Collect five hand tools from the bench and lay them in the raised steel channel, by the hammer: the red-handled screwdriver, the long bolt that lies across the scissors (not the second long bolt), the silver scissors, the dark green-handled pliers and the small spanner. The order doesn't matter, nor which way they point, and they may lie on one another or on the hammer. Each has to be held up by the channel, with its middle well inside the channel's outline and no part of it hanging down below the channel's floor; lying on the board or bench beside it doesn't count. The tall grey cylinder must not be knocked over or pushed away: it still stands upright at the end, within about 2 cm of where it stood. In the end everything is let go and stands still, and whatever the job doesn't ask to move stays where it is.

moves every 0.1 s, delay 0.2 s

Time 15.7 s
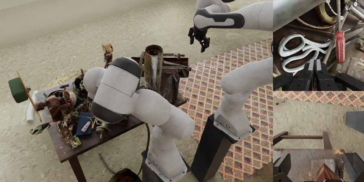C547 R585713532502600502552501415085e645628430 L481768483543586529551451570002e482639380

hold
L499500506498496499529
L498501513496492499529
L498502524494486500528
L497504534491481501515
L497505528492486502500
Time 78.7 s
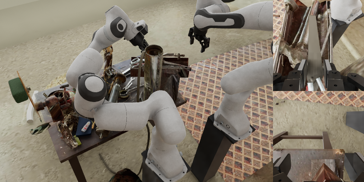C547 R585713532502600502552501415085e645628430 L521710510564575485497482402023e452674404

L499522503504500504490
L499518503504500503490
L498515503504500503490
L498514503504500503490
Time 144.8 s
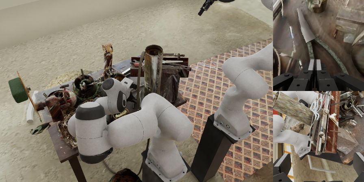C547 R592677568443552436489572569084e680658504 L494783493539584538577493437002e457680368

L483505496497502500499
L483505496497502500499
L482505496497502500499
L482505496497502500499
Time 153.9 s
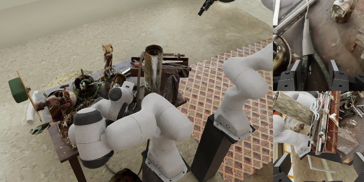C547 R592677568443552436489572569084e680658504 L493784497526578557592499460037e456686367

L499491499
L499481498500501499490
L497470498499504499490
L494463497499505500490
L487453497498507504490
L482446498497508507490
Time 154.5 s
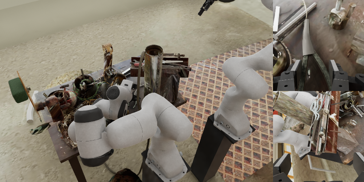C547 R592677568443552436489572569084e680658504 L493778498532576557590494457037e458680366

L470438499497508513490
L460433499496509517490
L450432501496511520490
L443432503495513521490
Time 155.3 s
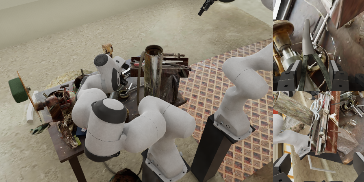C547 R592677568443552436489572569084e680658504 L474745498522588542576512436037e471663359

L471442520497536492490
L480449520497537488490
L489457520497537486490
L494461519497537485490
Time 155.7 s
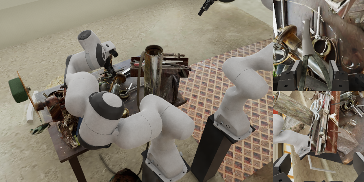C547 R592677568443552436489572569084e680658504 L463726502532592522543507410037e465662371

L499468518497537485490
L502473517496537485490
L506477516496537485490
L509480516495537486490
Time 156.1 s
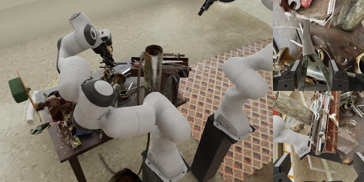C547 R592677568443552436489572569084e680658504 L465716507544590504509500400037e458663387

L512482514495537487490
L515485513495537487490
L518487511495537488490
L520489510495536489490
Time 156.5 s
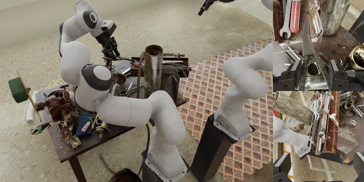C547 R592677568443552436489572569084e680658504 L472710512548586480468496405037e456664408

L522492508495536491490
L523494507496536493490
L523497507496537495490
L523500507497537497490
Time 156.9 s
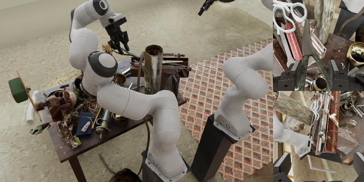C547 R592677568443552436489572569084e680658504 L484704516542581460433498426037e460665427

L524501507497538499490
L525502507497538500490
L524502506498536501490
L522502505498533502490
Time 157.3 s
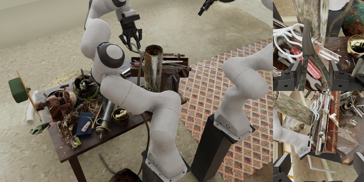C547 R592677568443552436489572569084e680658504 L498702518525580446409501459037e468665442

L513502504498526502490
L504503503498521502490
L490504501498512502490
L481504500498505502490
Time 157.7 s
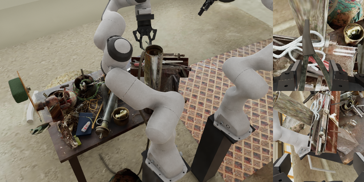C547 R592677568443552436489572569084e680658504 L512702520505581441400501494037e476664452

L476504499498501502490
L474505499497500502490
L475505499497499503490
L476505499498499503490
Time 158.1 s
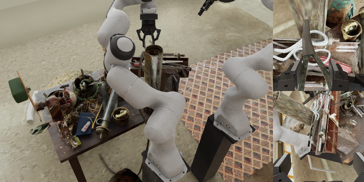C547 R592677568443552436489572569084e680658504 L515701521500581441400502502037e478664454

L482505500
L489505500
L496505500
L501505501
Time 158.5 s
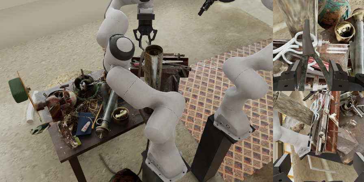C547 R592677568443552436489572569084e680658504 L509701520497580440400498502037e478664453

L504504501
L504502501
L504500501
L504499501
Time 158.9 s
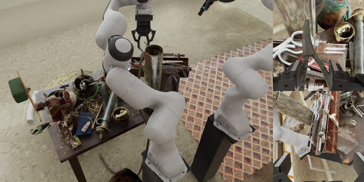C547 R592677568443552436489572569084e680658504 L508703520499580440400499501037e477665453

L503498500
L501498500
hold
hold
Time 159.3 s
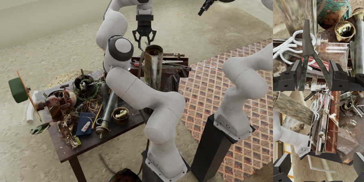C547 R592677568443552436489572569084e680658504 L509703521498580440400499502037e477666454

hold
hold
L504502499499503500490
L509503498499507500490
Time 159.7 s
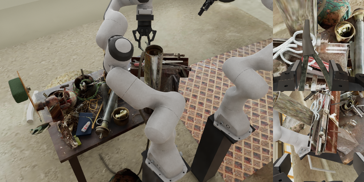C547 R592677568443552436489572569084e680658504 L509702520498580440400499501037e477666454

L514505497500511500490
L517507497500514500490
L518509495500516500490
L517510494500516500490
L515514493500516500490
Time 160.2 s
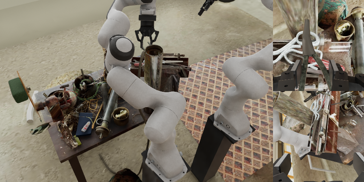C547 R592677568443552436489572569084e680658504 L513703520493579440401499510037e479666456

L511515493500514500490e500495496
L509516493500512500490e498495495
L505514495501509500490
L502515497501506500490
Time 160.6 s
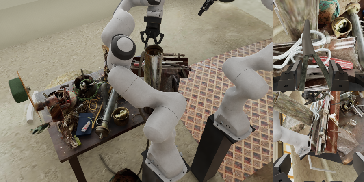C547 R592677568443552436489572569084e680658504 L517705519486579440402499521037e480666457

L500516499501505500490
L499517499501504499490
L499518499501503499490
L499519499501503499490
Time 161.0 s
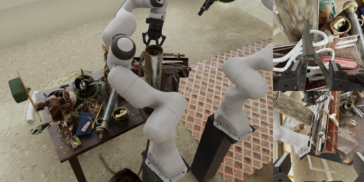C547 R592677568443552436489572569084e680658504 L519707518483579441403498525037e480667457

L498516499502503499490e495493491
L498514498502503499490e496491490
L497511498502503499490
L496508497
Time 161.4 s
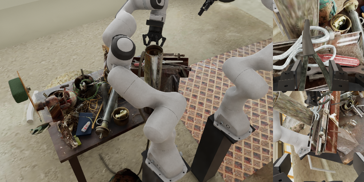C547 R592677568443552436489572569084e680658504 L519710519483579441403498526037e480667457

L496506497
L496506497
L496505497
L496502497
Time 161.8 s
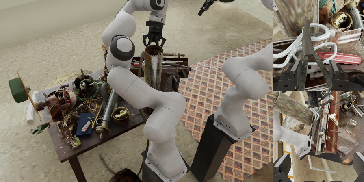C547 R592677568443552436489572569084e680658504 L519712519484579442404500527037e479667457

L497502498
L499502498
L500502499
L501501499
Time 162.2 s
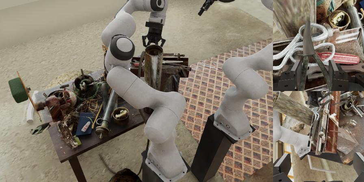C547 R592677568443552436489572569084e680658504 L518712518482580443404498529036e478665455

L502501499
L502501499
L502501500
L502501500
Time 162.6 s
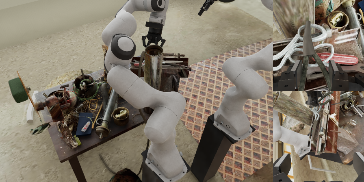C547 R592677568443552436489572569084e680658504 L518712518481580443404498529036e479664454

L502501500
L502501500
L502501500
L502501500499499500514
L502501500499499500509
L502501500499499500509
L502501500499499500505
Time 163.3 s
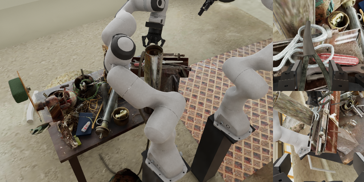C547 R592677568443552436489572569084e680658504 L518712518481580443404498529040e478664454

L504498501
L505495502
L505494502
L504494502
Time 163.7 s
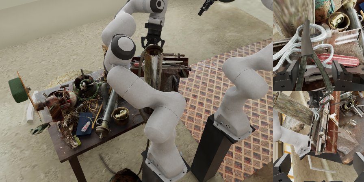C547 R592677568443552436489572569084e680658504 L517714517481579441404498528045e478665455

L502495502
L499497501
L498498501
L498499500
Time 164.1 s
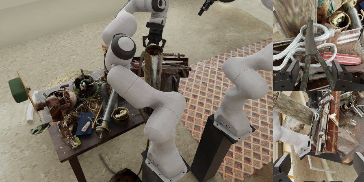C547 R592677568443552436489572569084e680658504 L519713518481579442404498528045e479664455

L498500500
hold
L499497500
L500493501
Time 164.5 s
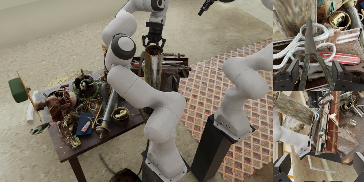C547 R592677568443552436489572569084e680658504 L518712518482580442404498528045e479664455

L499482502501500499500
L499472503502499499500
L488463503506494498500
L476459503510489497500
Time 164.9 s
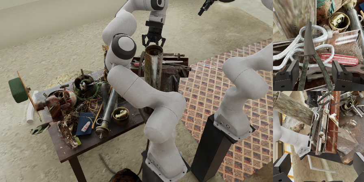C547 R592677568443552436489572569084e680658504 L518710518482580442404498527045e479664455

L463460504512483498540
L453462504513479499540e484477462
L459472503510482500539
L472482504508487500526
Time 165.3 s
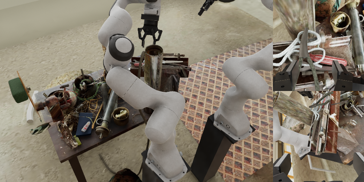C547 R592677568443552436489572569084e680658504 L512699520491585448401499516053e477662451

L486490504506492502513
L496494504505495502500
L498495504504496503500
L496494503504496502500
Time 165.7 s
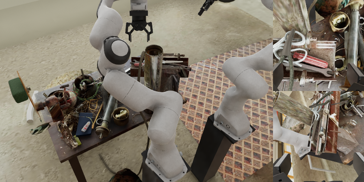C547 R592677568443552436489572569084e680658504 L502694521500588453400501502085e473660444

L493493503504496502500
L493494502504496502500
L495495502503497502500
L497496501503499502500
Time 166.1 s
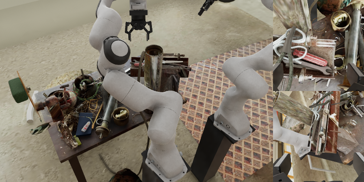C547 R592677568443552436489572569084e680658504 L501693521502589454400501498085e473660444

L499496501503499502500
L500496501503500502500
L500497501502500502500
L499497499502500503500
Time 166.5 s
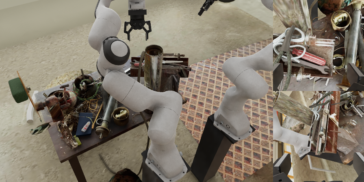C547 R592677568443552436489572569084e680658504 L500692522503589455400501497085e473659443

L498499499
L498502498
L498504498
L499505499
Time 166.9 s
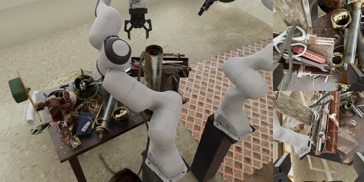C547 R592677568443552436489572569084e680658504 L500691522502591458400500495085e473657442

L499504500
hold
hold
hold
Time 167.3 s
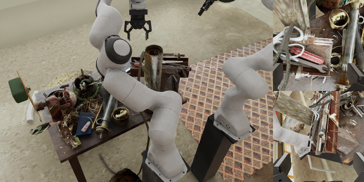C547 R592677568443552436489572569084e680658504 L500692522500590457400498496085e473656441

hold
hold
hold
hold
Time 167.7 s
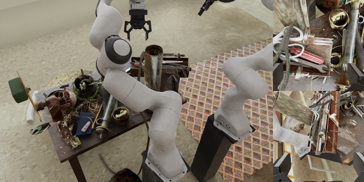C547 R592677568443552436489572569084e680658504 L500692522500590457400498497085e473656441

hold
hold
hold
hold
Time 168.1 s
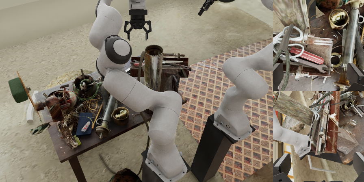C547 R592677568443552436489572569084e680658504 L500692522500590457400498497085e473656441

hold
hold
hold
hold
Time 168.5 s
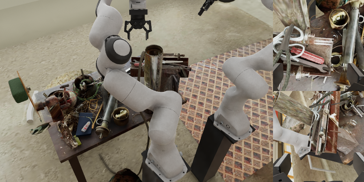C547 R592677568443552436489572569084e680658504 L500692522500590457400498497085e473656441

done
